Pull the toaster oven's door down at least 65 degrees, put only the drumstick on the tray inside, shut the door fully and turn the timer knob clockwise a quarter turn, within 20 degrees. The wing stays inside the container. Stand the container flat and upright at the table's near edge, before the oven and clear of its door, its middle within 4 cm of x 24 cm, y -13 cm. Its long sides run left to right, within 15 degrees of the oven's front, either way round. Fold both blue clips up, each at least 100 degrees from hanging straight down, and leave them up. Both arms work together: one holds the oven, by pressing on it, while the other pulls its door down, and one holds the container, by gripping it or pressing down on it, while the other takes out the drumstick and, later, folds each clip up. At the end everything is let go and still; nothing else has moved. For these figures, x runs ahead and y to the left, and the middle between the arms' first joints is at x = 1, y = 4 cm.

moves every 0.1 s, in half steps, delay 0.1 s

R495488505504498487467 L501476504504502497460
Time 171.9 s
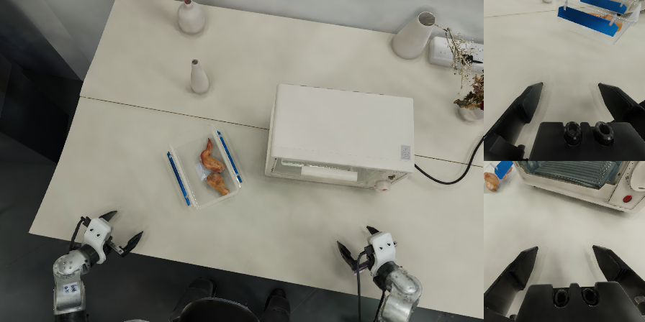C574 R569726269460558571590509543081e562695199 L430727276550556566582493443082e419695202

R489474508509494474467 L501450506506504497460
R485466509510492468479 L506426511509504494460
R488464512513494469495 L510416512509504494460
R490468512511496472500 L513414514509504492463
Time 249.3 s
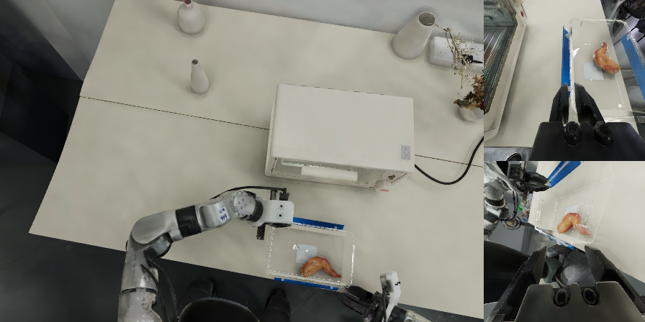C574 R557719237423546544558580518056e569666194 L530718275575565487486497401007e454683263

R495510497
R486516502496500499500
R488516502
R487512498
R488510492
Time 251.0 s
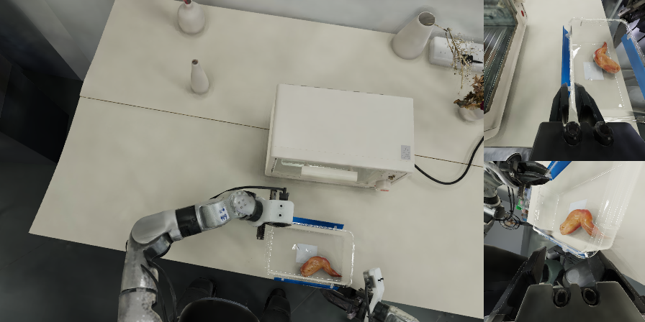C574 R549722238423547543558580517056e569666194 L529719275574566488486497401007e454683264

R506500499
R504500499
R504500499
R504500499
R506500499
R506500499
R504500499
R504492499
R504484499
R503482493
R501482492
R498480490
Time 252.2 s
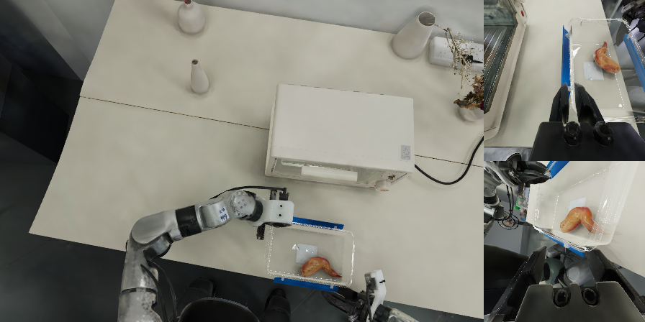C574 R549720237424549542559579514056e569663194 L529719275574566487486497401007e454683264

R499480492e495490483
R500478498506500501500e496498476
R502478500506498499500
R503480495 L500498500
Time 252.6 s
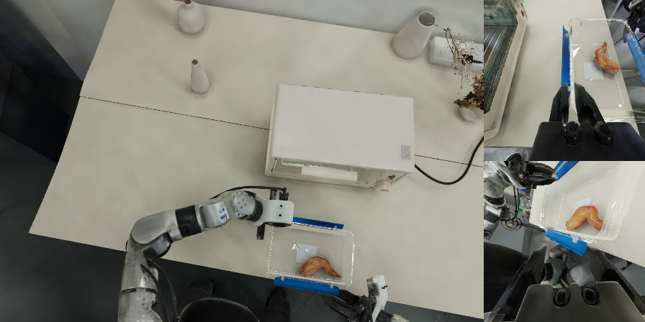C574 R549717235423547544558580515056e568660191 L529719275574566487486497401007e454683264

R502480498
R504484499
R503486495 L500496500
R504488491 L500496500
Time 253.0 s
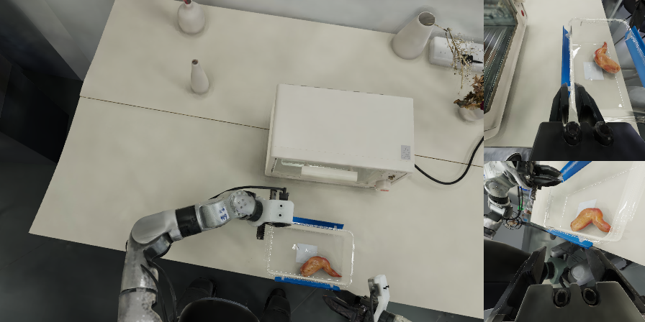C574 R549714235423547543558580517056e567659189 L529719275574566488486497401007e454683264

R502486489 L500494500
R503492491 L500494500
R503496493 L500496500
R505500495 L502496500
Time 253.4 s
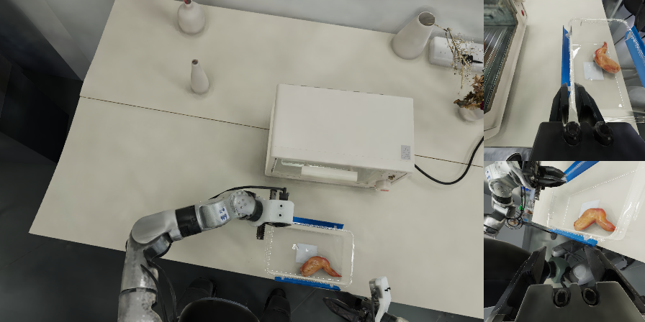C574 R548712234423546543558580518056e567659188 L529718275574566488486497401007e454683264

R507502493 L502496500
R507504493 L502496500
R507504493 L502496500
R507504495 L502496500
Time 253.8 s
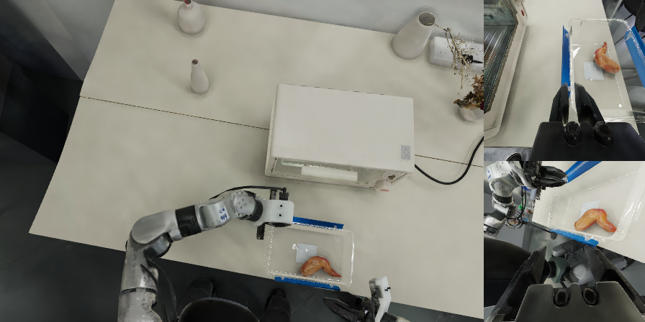C574 R548712234422546543558580518056e567659187 L529718275574566488486497401007e454683264

R505504495 L500496500
R505504493e499508492 L502496500
R505504493e499508492
R507506493
R504508491
R505506493
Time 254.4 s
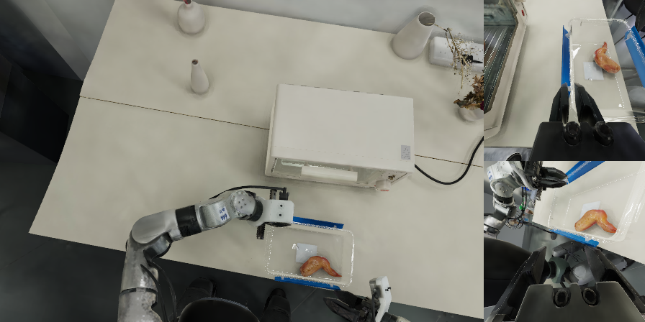C574 R548711234422546543558580518056e567660187 L529718275574566488486497401007e454683264

R507506493
R507506493
R520502488498502498518 L500490498500500498514
R532500484498502498518 L501484496500500498505
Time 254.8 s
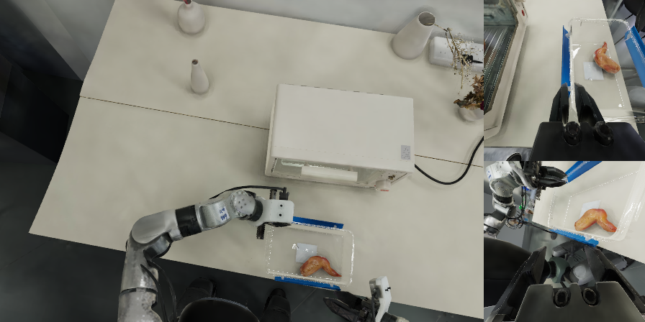C574 R548711234422546543557580519062e567660187 L529718275574566488486497401008e454683264

R532502486498502498511 L499486496
R532502486 L495490497
R530502484 L492488499
R532500484 L492486499
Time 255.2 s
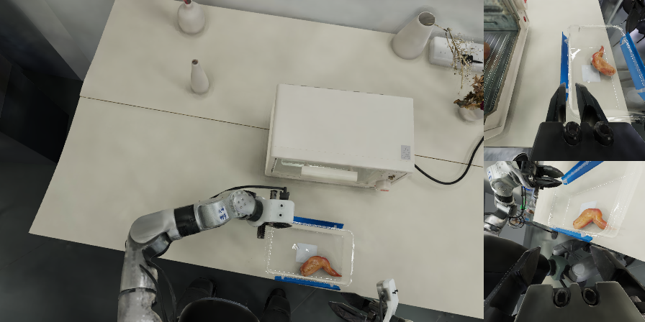C574 R552710233422545543557580519073e567660187 L529715274575565488486497401012e454682264

R528502485 L492488499
R522502488 L493492497
R520504488495502497500 L491492497
R521504490 L490490500
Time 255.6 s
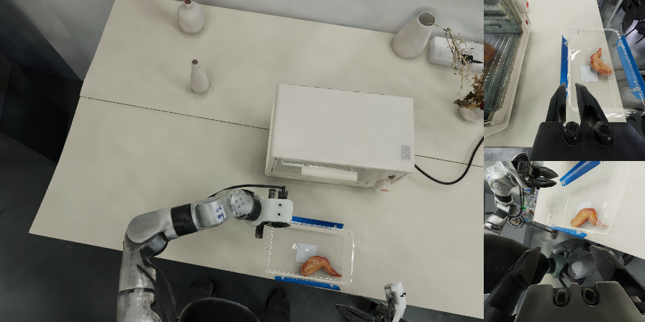C574 R555710232422545543557580519073e567660188 L528713274575565488486497401012e453680264

R520504488 L488488500
R518504489 L492492499
R512504490 L496498499
R511504492
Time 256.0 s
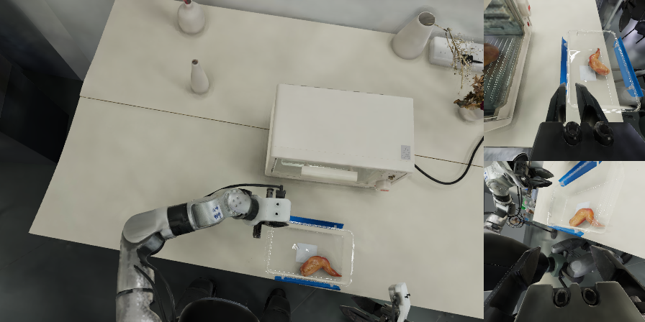C574 R557710231422546543557580519073e567659188 L527711274575565488486497401012e452680264

R509504492
R509504492
R507504493
R507504493
R507504493
R507504495
R507506493
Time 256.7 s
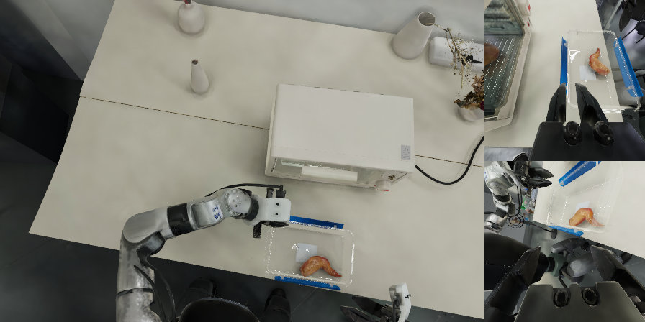C574 R557710231422546543557580519073e567659188 L527711274575565488486497401012e452680264

R507504495
R507504495
R507504495
R505504495
R505504495
R505504495
R505504495
R505504495
R505504495
R505502495
R504502497
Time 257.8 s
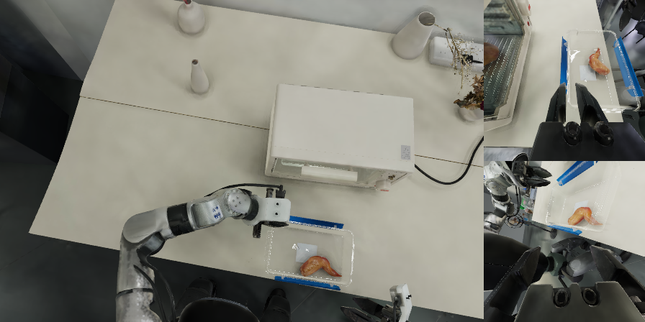C574 R558710230423547543558580518073e567659188 L527711275575565488487497401012e451680264

hold
hold
hold
hold
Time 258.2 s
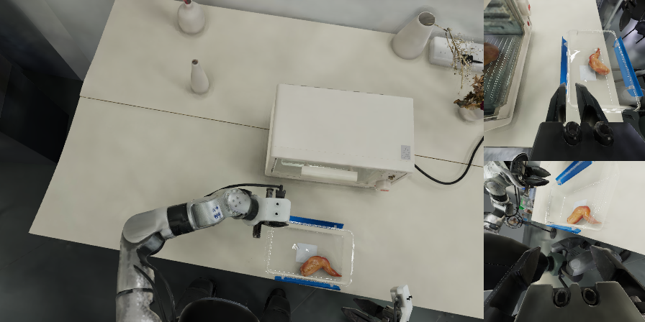C574 R558710230423547543558580517073e567659188 L527711275575565488487497401012e451679264

R518488499511502494508 L482486499500500500540
R536478496522502486508 L465474498500500500540
R532480498520500486505 L471474497498500500540
R529480501518498487500 L478474490498502498538
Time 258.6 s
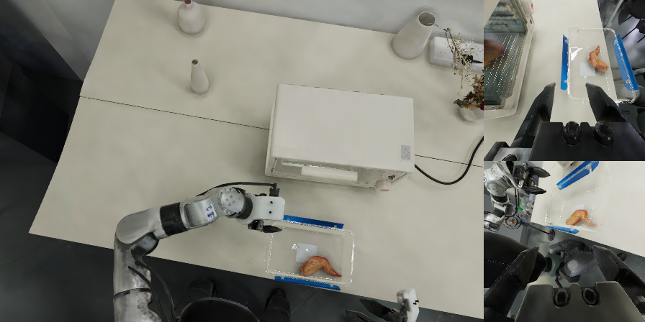C574 R561708229425547547561576521080e567660186 L523709275574566489487498401050e448678264

R526482499516500489500 L478474492498502498526
R528482499516500489500 L475470496500502498512
R526486497512500490500 L479474496
R520488498510500490500 L483478497
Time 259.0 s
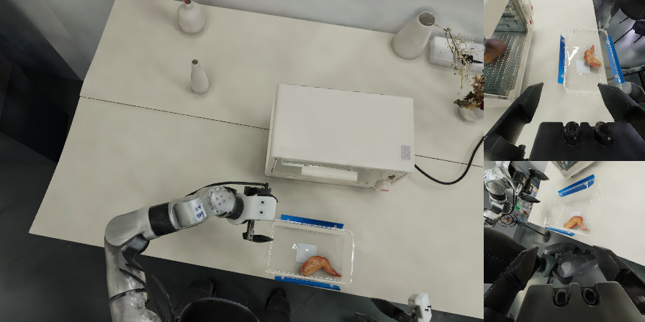C574 R566706229428547551565570528081e566660184 L518706274574566488487496401081e444676264

R514490499509502492500 L489482498
R520486498513502492500 L487480498
R526482497516500489500 L481478497
R522486498513500492500 L486482499
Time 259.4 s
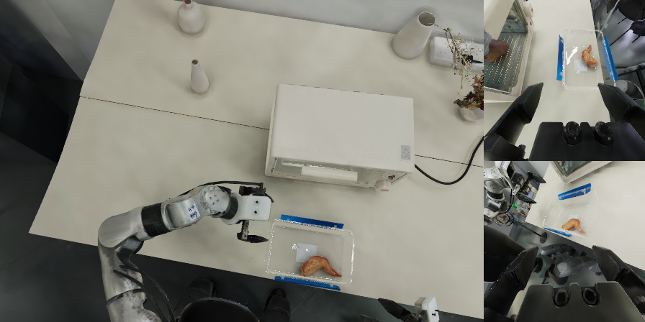C574 R569704229430547554569565532081e566660184 L515704274574566487486496401081e441675263

R510492500507500495500 L496488499
R504496501 L504492499
L502494502
L502494502
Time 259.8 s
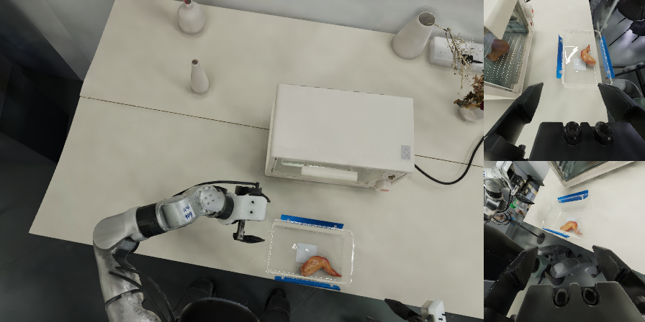C574 R571703229431547556570562534081e566661183 L514702273574566487486496401081e440674263

L502494502
L502494502
L502494502
L502494502
L502494502
L502494502
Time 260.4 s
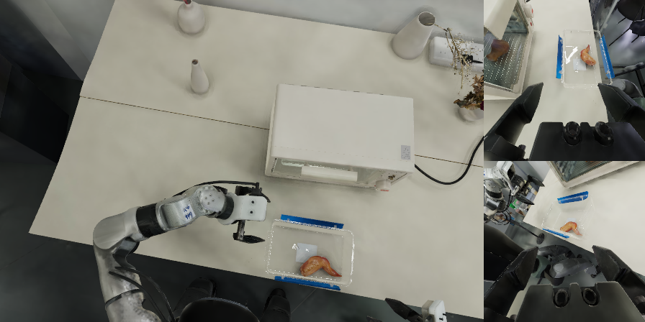C574 R571702229432547556571562535081e566661183 L514702273574566487486496401081e440674263

L502496502
hold
hold
hold
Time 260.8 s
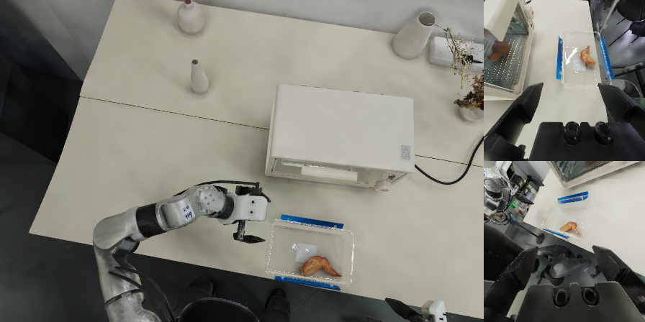C574 R571702229432547556571562535081e566661183 L514702273574566487486496401081e440674263

hold
hold
hold
hold
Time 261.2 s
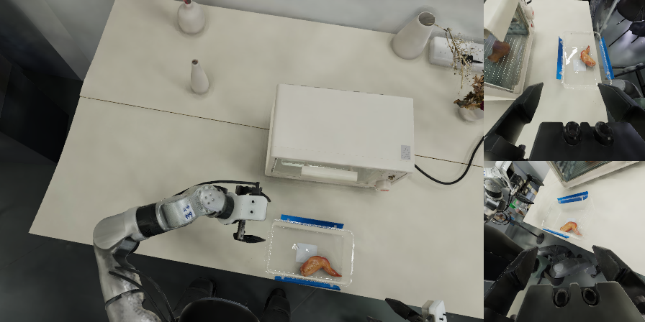C574 R571702229432547556571562535081e566661183 L514702274574566487486496401081e440674263

hold
hold
hold
hold
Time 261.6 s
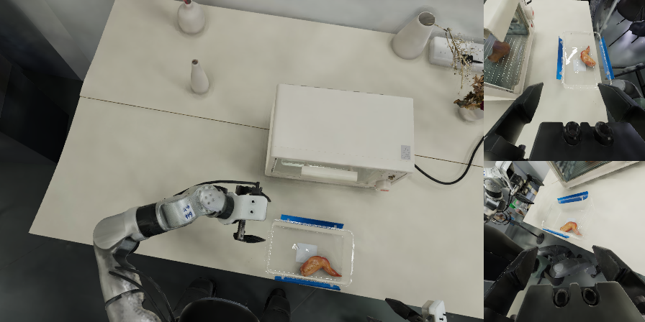C574 R571702229432547556571562535081e566661183 L514702274574566487486496401081e440674263

hold
hold
hold
hold
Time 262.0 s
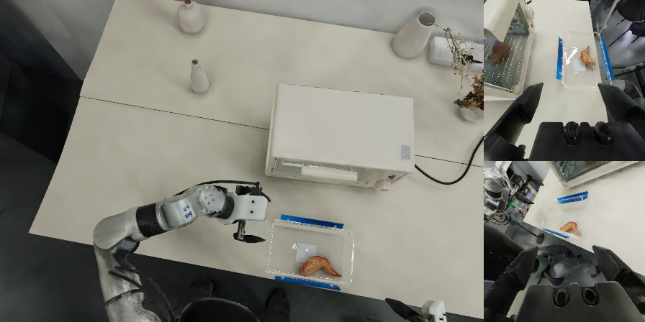C574 R571702229432547556571562535081e566661183 L514702274574565487486496401081e440674263

done
